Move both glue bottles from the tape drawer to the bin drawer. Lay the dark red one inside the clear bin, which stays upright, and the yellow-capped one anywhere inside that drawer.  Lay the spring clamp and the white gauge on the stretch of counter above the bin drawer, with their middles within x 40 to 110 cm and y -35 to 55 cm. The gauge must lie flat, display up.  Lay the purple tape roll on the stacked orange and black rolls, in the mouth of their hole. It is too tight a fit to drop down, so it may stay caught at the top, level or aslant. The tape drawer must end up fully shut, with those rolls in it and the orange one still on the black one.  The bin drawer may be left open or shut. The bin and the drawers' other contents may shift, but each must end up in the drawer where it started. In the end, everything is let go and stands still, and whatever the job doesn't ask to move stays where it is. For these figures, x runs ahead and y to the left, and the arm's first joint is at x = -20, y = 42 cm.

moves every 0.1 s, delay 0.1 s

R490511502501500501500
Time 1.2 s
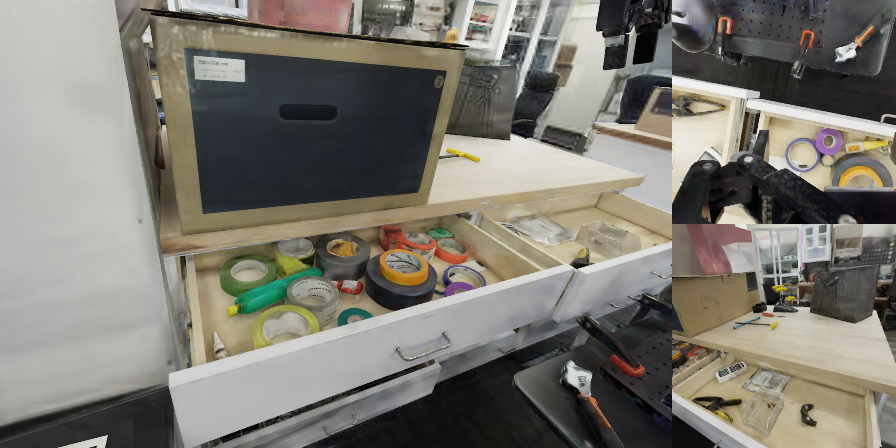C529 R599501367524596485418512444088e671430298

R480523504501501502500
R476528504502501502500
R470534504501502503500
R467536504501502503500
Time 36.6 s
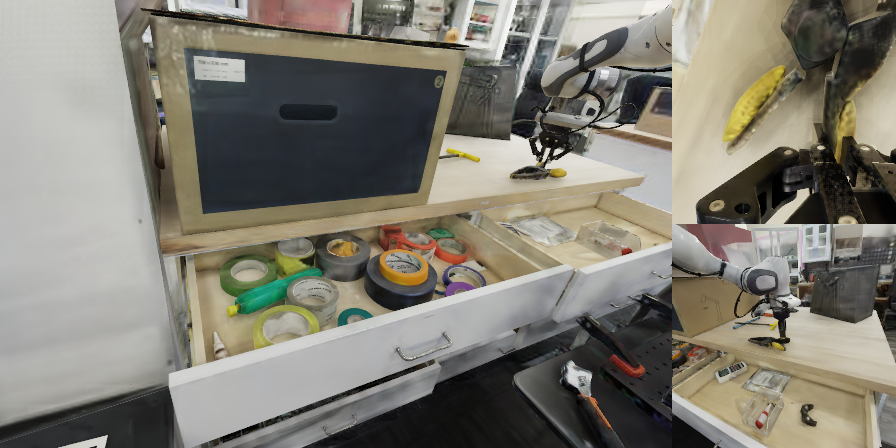C529 R680577509499600500423499563012e666482393

R497502504
R497501504
R497501504
R497501503500502499526
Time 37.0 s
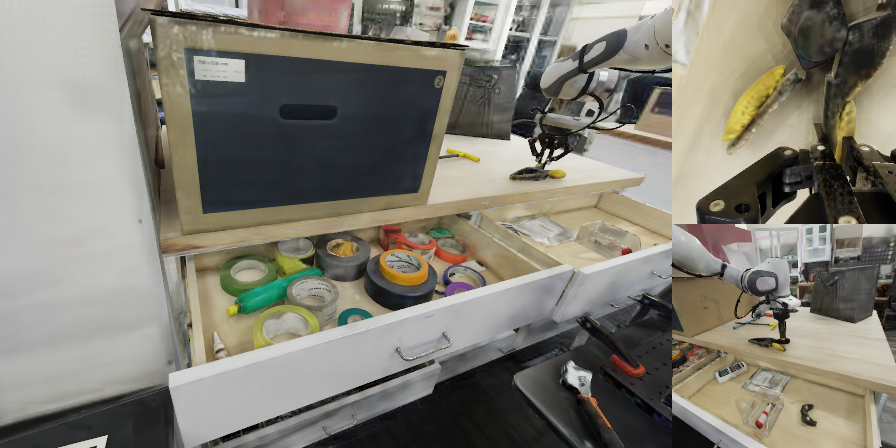C529 R679577509499600500422499563012e666483393

R498501503500502499526
R498501503500502499525
R499500502500502499517
R500499501499501499508
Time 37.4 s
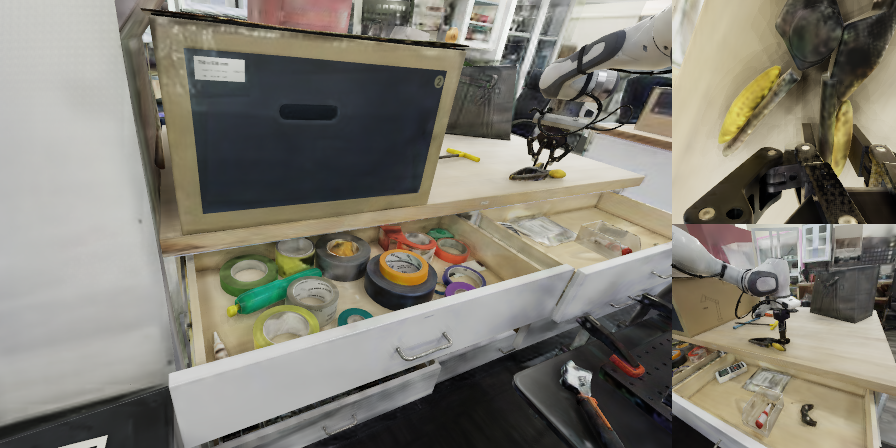C529 R679578510499600500424499564038e666484393

hold
R500498498
R501499496
R501499496
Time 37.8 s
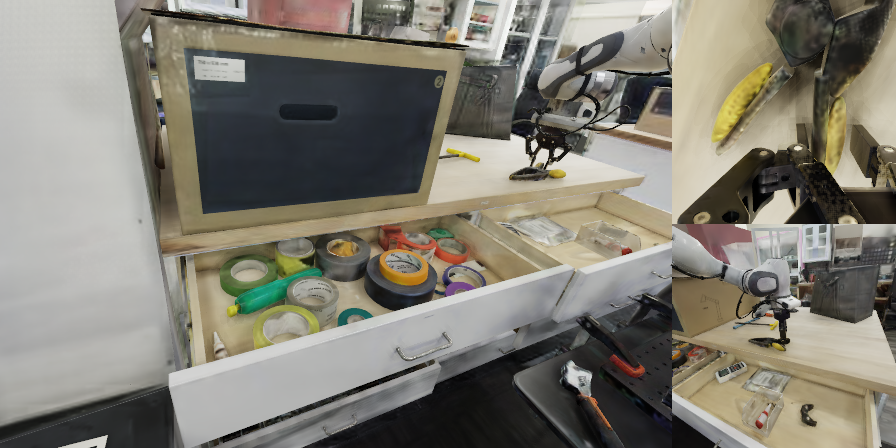C529 R678578511499600500424499565038e666485394

R502499497
R502499498
R502499498
R503500499
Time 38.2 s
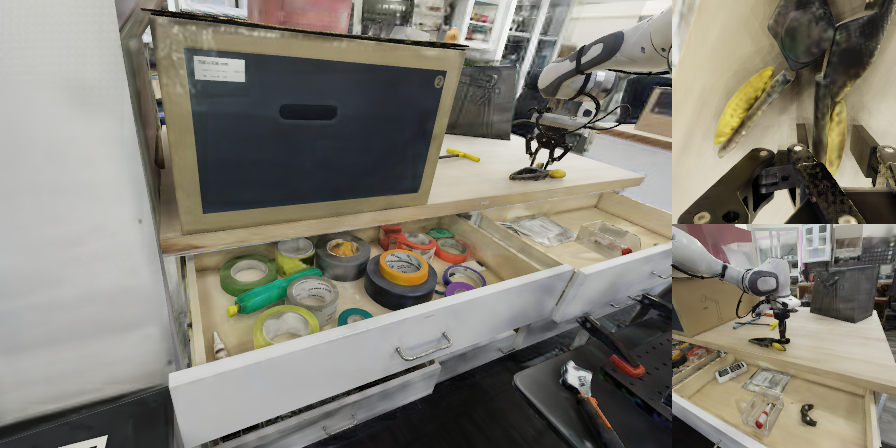C529 R678577510498600499424499565038e666485394

R503500499
R502500499
hold
hold
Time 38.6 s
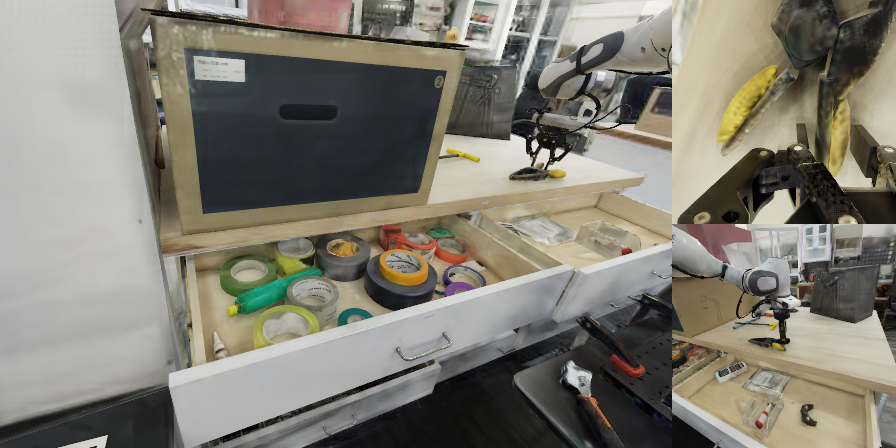C529 R679577510499600499424500565038e666485394

hold
R502488497
R503475495
R499464482502495501500
R493455469503491503500
R485462454503488504500
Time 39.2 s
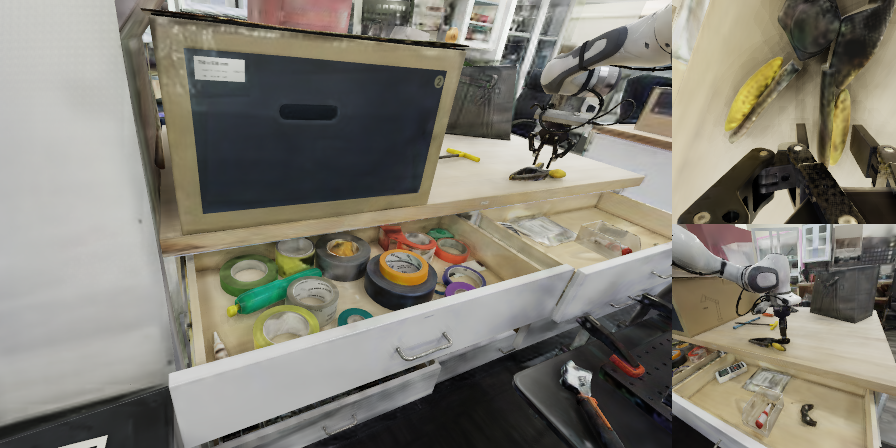C529 R680571509500600500422500563038e665479391

R479472445504487505500
R475484438504487505500
R478493448503489504500
R477498447503489504510
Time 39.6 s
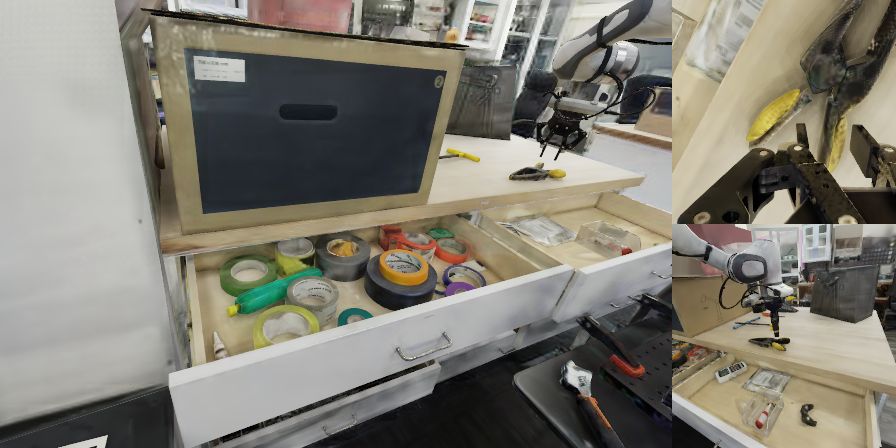C529 R676565498497600502417496555038e664464383

R477501447504489504510
R476502444505488504508
R481500454505490504500
R480501453505490504510
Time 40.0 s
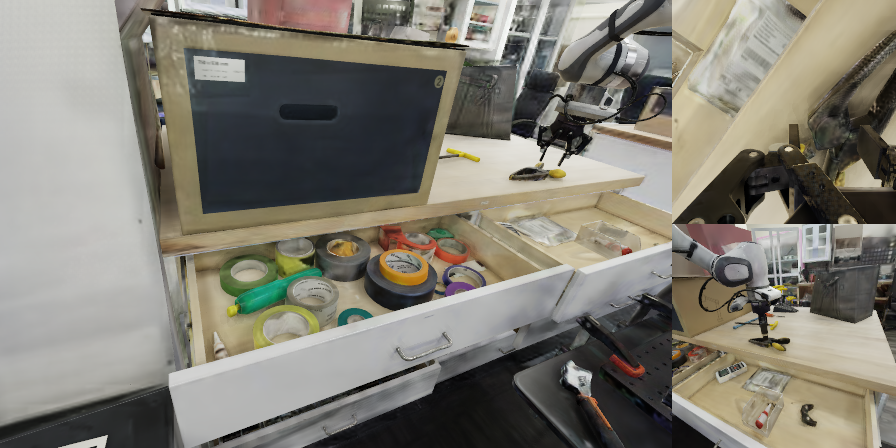C529 R671567487494600503412493547048e663455376

R479503452505490504510
R477506448506489505508
R480503457505491504500
R479504456505491505518
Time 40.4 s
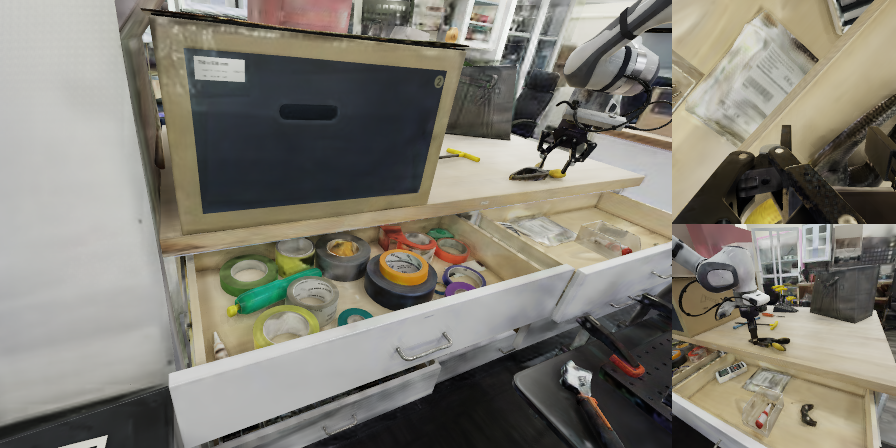C529 R666569476492600504408491539058e663448369

R478505456506491505518
R476508452506490506515
R481505461506493505506
R481507460506493505500
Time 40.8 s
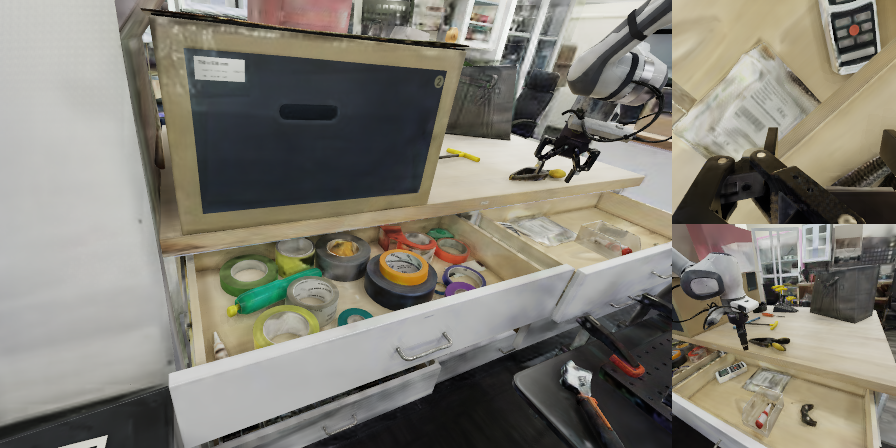C529 R661573466488599505406488530076e663444364

R481509460506492504500
R479512456506491505500
R484508464506493504500
R481512468506493504500
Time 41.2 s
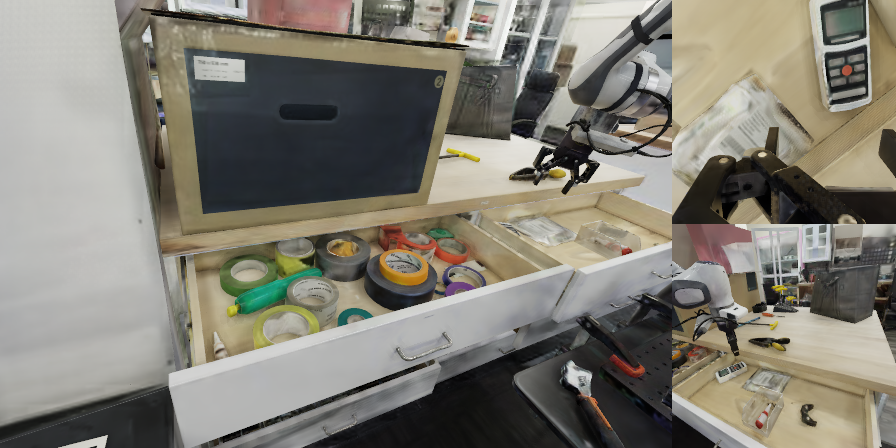C529 R655578456485599505404484523075e662442361

R479516473506492503500
R475521473506491504500
R481516479505493503500
R483522487505494502500
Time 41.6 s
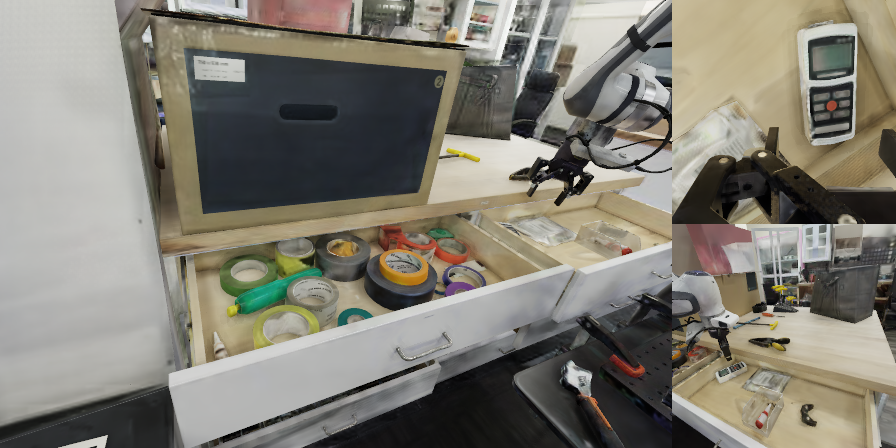C529 R647584449482598506403481514075e661442361

R483529494506493502500
R481536497506493503500
R484543499505494502500
R490543501504496501500
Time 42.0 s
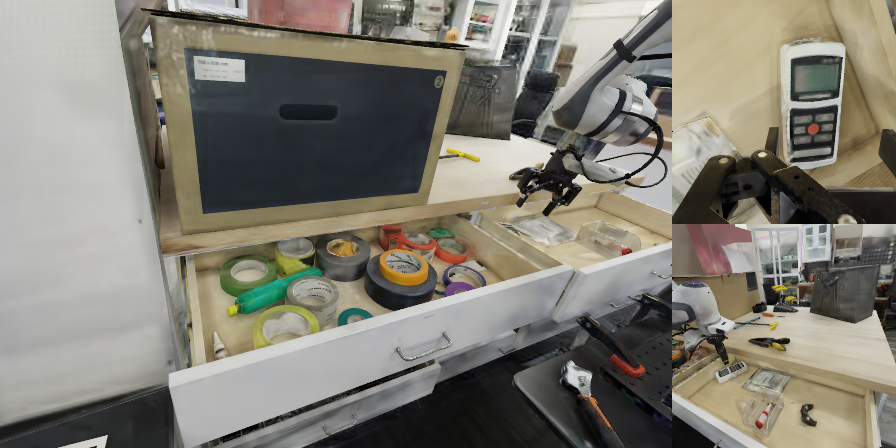C529 R641592447479597507403478507075e661445365

R496536505503498501500
R498530508503499501500
R499524510504500501500
R499520509504501501500
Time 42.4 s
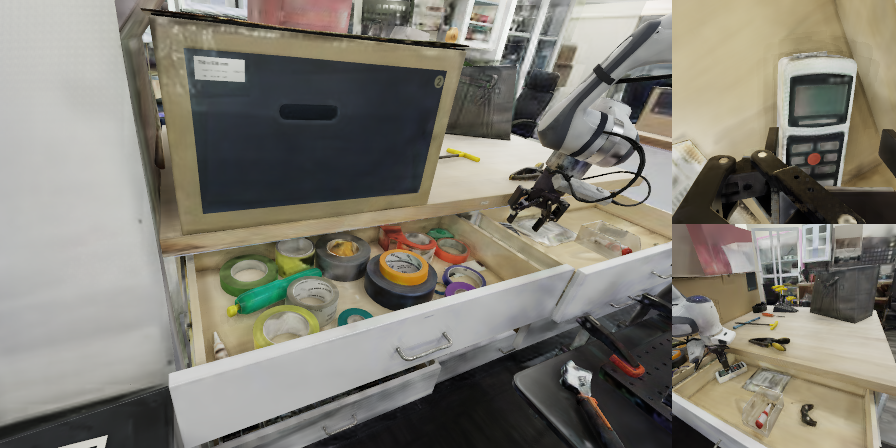C529 R639603447479597507402478505075e660451372

R500513507504501501500
R500511506503501500500
R501509506503501500500
R501509506504501500500
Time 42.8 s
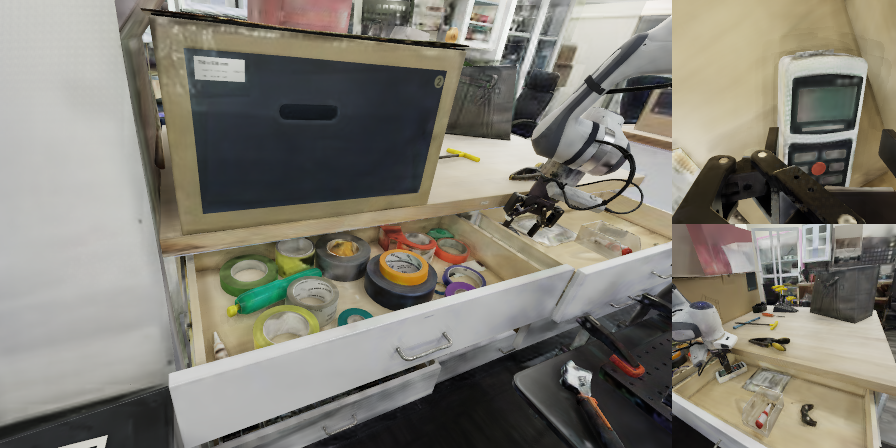C529 R638607447478597507403478505075e660454375

R501509505504501500500
R500510504504500500500
R501510504503500500500
R501508504503501501500
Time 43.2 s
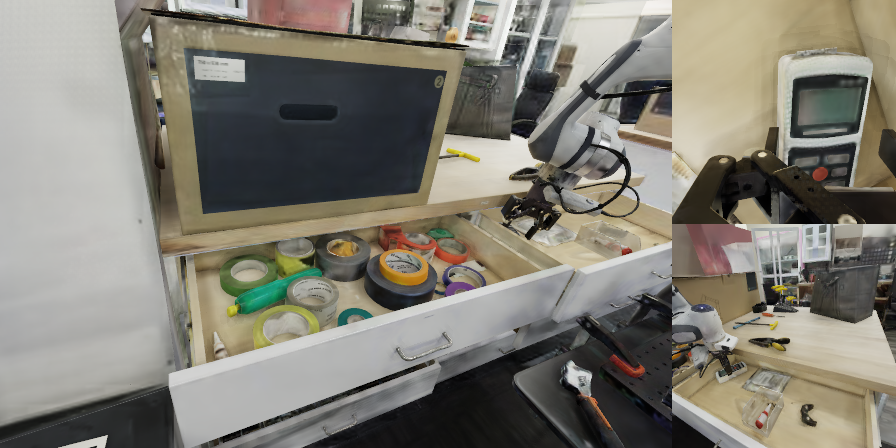C529 R638609448479597507402478505075e660456377

R502505504503501501500
R503503504503501500500
R503501504503501500500
R503500504504501500500
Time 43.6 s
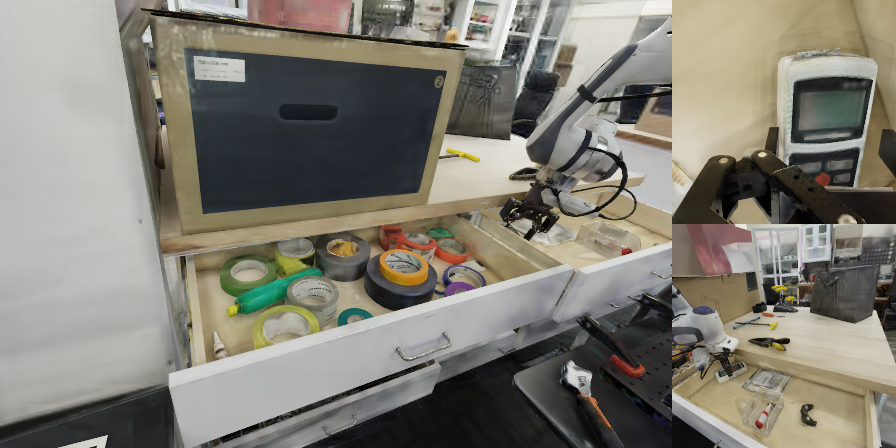C529 R637611448478597507403478505075e660457378

R503500503504501500500
R503500501
R502501499
R502500497
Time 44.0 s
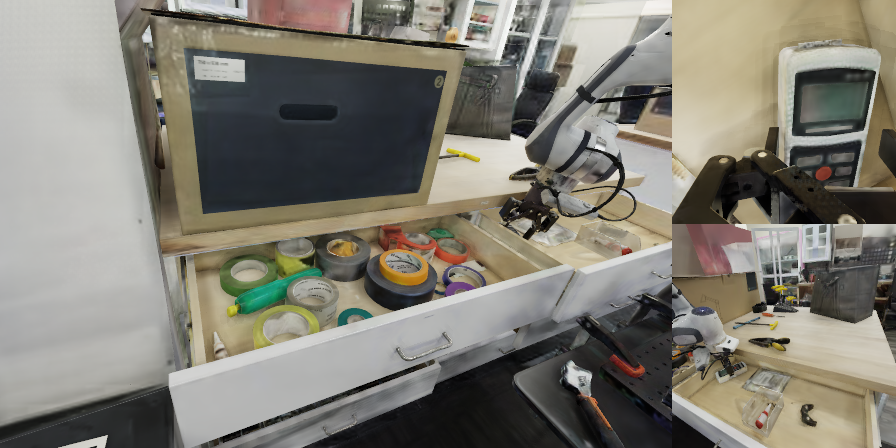C529 R638611450478597510403477505075e661457378

R501499497
R500499497
R500498498
R500498498
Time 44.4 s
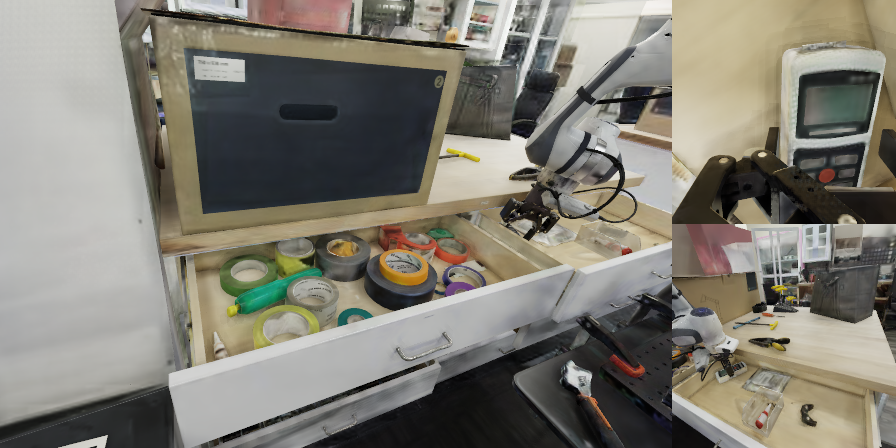C529 R638611449478597511403478505075e661457378

R500498499
R500498499
R500498500
R500498500
R500498500
R500498500
R500498500
R500498499
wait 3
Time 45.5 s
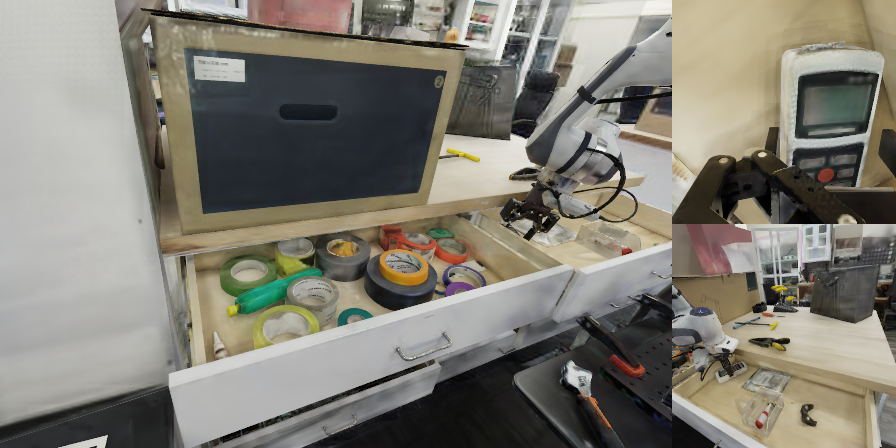C529 R638611449478597511403478505075e661457378

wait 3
R500503501
R500505502
R500509502
R499512502
R498515502
R498519502
R501516504500498497500
